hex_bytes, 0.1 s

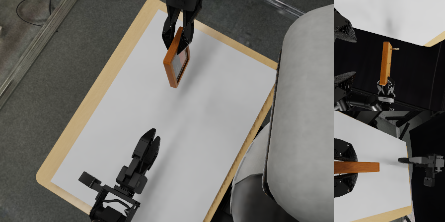R 21 772 323, -17 66 -73, -91 18 38, 21. L -31 824 92, 44 14 89, -16 -96 23, 60. Camera 1025, 0 98 19, 100 0 0

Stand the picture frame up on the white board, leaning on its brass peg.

7848677DD78982F8B7FF680180C804800800800590
